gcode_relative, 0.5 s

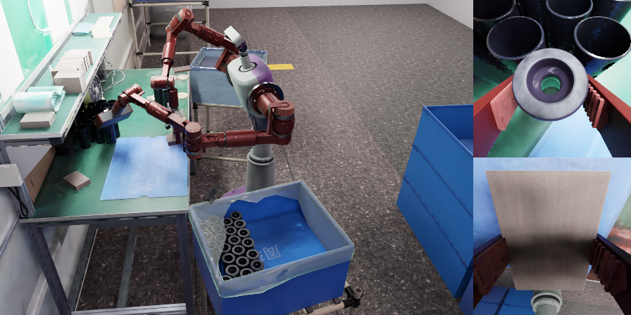R 450 -20 25, 0 0 -100, 1 -100 0, 61. L 767 -108 99, 31 -62 -72, -90 -45 0, 50. Base. Camera 690 1764 1119, -24 -79 -56, -96 30 0

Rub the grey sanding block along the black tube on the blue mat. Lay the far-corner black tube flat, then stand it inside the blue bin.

T1 G91 G1 X-2.6 Y-0.7 Z36.3 A-0.2 B0.2 C-4.5 S45.3
T2 G91 G1 X-48.6 Y39.8 Z27.7 A-2.7 B18.8 C4.8 S34.1
M100 (base) 0.1 -0.1 -0.1
